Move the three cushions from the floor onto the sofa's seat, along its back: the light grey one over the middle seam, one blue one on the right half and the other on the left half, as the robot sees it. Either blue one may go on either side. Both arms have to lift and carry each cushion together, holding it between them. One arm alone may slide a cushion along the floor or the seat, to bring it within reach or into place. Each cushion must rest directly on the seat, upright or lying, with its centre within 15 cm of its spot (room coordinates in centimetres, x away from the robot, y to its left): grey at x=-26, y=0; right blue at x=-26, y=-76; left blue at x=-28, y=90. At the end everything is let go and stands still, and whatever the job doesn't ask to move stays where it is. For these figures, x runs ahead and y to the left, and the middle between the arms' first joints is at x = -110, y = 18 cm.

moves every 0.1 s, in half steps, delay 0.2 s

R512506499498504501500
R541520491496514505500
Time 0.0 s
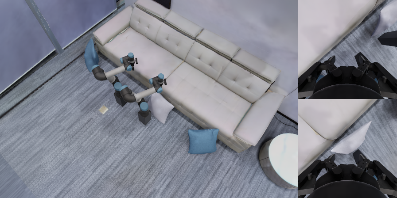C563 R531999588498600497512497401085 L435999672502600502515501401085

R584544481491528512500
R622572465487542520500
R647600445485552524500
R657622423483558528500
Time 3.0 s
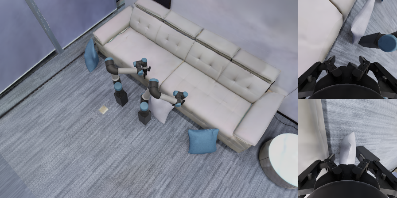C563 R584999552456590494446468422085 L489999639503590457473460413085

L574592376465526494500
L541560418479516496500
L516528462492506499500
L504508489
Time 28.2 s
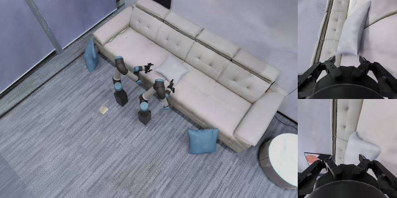C563 R580999624543510590509598484085 L507999684584539537478588458085

R460412445487502500500 L452404456500502513500
R460412445487502500500 L452404456500502513500
R475444464492500499500 L471438472500502507500
R489474483 L489470488
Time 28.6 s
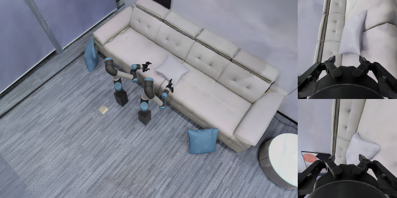C563 R574999614543518589508597476085 L499999676581547535470585457085

L502496499
hold
hold
hold
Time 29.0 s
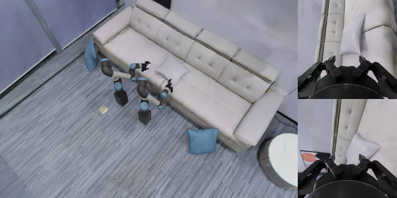C563 R572999612542519589509596475085 L497999675581547535468585458085

R506502495499502498500
R525510486494508495500
R554522472486514491500
R583534454477520487500
R609546435469524483500
R626560414460528480500
R638572394453530481500
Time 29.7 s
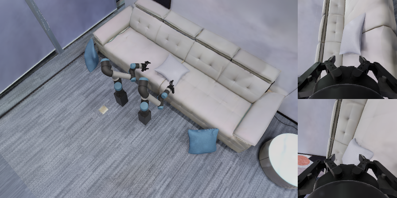C563 R585999605553526581513592462085 L497999675581547535469585458085

R645582374445532481500
R645592354438532485500
R639600333429530486500
R629606316422528494500
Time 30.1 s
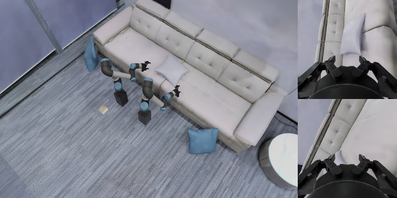C563 R610999584571541557513572432085 L497999675581547535469585458085

R615610301419526499500
R597612290418524508500
R576612286417520513500
R554608285416516522500
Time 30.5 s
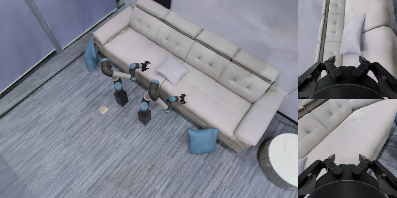C563 R632999549579559519500530405085 L497999675581547535469585458085

R534602290419514529500
R514594298424512535500
R498584310431510538500
R488576326436508541500
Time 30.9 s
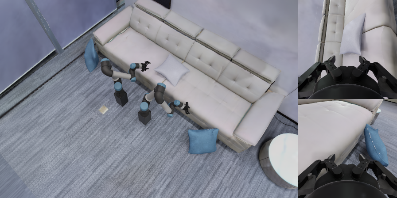C563 R639999511568570478490479403085 L497999675581547535469585458085

R478564346444506542500
R474554367453504541500
R471544386462504536500
R474536409470504530500
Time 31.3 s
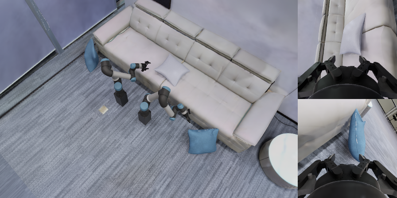C563 R636999482548571449497443418085 L497999675581547535469585458085

R479526436478502524500
R485518461487502515500
R492510483493500508500
R498506494
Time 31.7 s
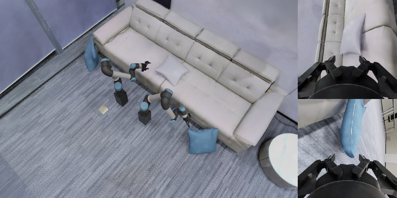C563 R632999469536569437506431428085 L497999675581547535469585458085

hold
hold
hold
hold
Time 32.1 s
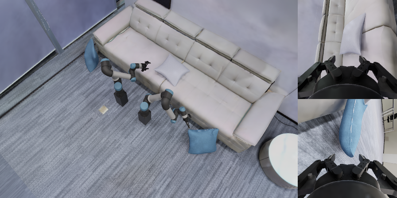C563 R632999468536568436506430429085 L497999675581547535469585458085

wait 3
L499500506
L497502522502498503500
L495506546507494510500
L490510573514492515500
L484514601517490519500
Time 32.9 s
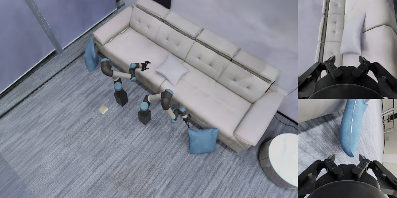C563 R632999468535569436506430428085 L497999678580548537467585459085

L472520625521488524500
L459524647521488531500
L443530667522486536500
L425534685520486540500
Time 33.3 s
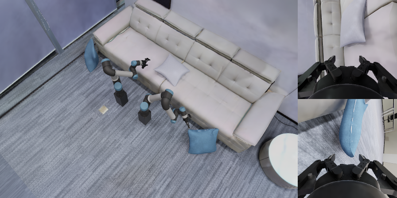C563 R632999468535569436506430428085 L493999698569554548458584467085

L404542697518486544500
L378546706516486548500
L349554711514488552500
L319560711508488554500
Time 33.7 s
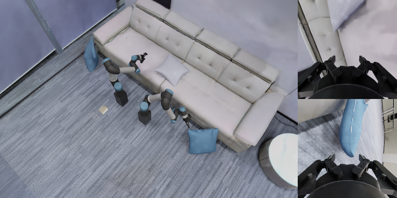C563 R632999468535569436506430429085 L477999733549563560439574473085

L290568706502490556500
L263572694497490555500
L340550620497494535500
L323554605493494533500
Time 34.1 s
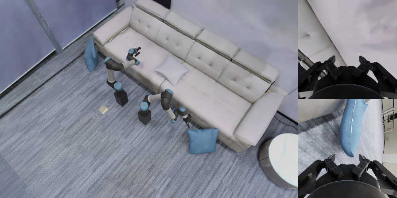C563 R632999468535569436506430429085 L441999770522573565419551471085

L286564605490496536500
L306556593489496531500
L297558574486496528500
L266568563483496531500
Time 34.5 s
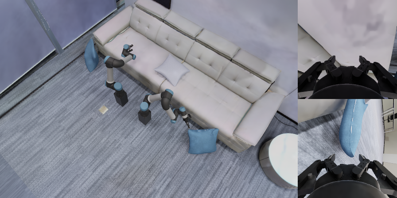C563 R632999468535569436506430429085 L406999790503579562411530466085

L291560556485498527500
L288562536483500523500
L263570520477498523500
L288562516480498520500
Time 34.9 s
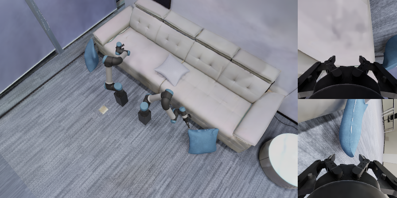C563 R632999468535569436506430429085 L374999798491583555408514464085

L296562497481500517500
L281568481478500517500
L305560483481500515500
L320558469480500510500
